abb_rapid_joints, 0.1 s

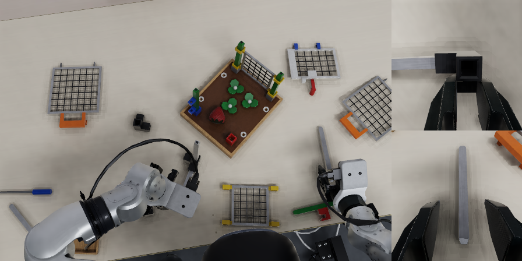R joints 17 -89 26 -31 78 -13 -28, 246 -246 29, 81 4 -58, 5 -100 0, 43. L joints -67 65 -71 -29 -9 32 -67, 204 109 29, -12 -22 -97, -88 47 1, 17. Camera 81 62 938, 29 -2 -96, -8 -100 0
T_ROB_R: MoveAbsJ [16.7,-89.0,26.5,-30.9,78.2,-12.6,-27.5], vmax, fine, tool0;
T_ROB_R: g_MoveTo 42.9;
T_ROB_L: MoveAbsJ [-66.9,65.2,-70.5,-29.5,-9.0,32.5,-66.6], vmax, fine, tool0;
T_ROB_L: g_MoveTo 16.7;

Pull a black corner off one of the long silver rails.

T_ROB_R: g_MoveTo 43.5;
T_ROB_L: MoveAbsJ [-66.0,64.4,-71.3,-28.0,-7.9,31.2,-65.6], vmax, fine, tool0;
T_ROB_L: g_MoveTo 0.0;
